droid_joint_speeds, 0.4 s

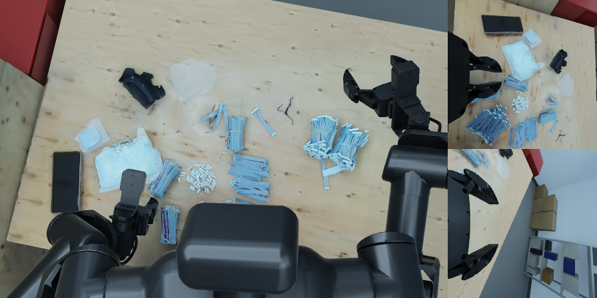R joints 10 -15 -16 -118 0 46 33, 482 -335 224, 79 22 -57, 27 -96 1, 105. L joints 36 49 -14 -134 64 47 43, 182 216 96, 35 -8 -93, -22 -97 1, 27. Camera 87 19 1496, 16 -1 -99, -4 -100 0

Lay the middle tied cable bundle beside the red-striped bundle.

[0.00, 0.00, 0.00, 0.00, 0.00, 0.00, 0.00, 0.00, -0.83, 0.06, -0.46, 0.15, -0.16, 0.59, -0.45, 0.32]
